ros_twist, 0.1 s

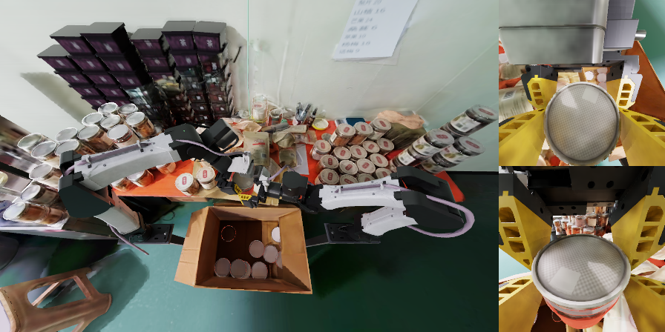R 148 14 450, 30 94 -18, 95 -31 -3, 94. L 150 22 480, -21 -60 -77, -95 31 2, 80. Camera -88 0 974, 51 0 -86, 0 -100 0

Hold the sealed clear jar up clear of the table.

right_twist: {linear: {x: 0.000, y: 0.000, z: 0.000}, angular: {x: 0.00, y: 0.00, z: 0.00}}
right_gripper: {position: 0.090}
left_twist: {linear: {x: 0.000, y: 0.000, z: 0.000}, angular: {x: 0.00, y: 0.00, z: 0.00}}
left_gripper: {position: 0.039}
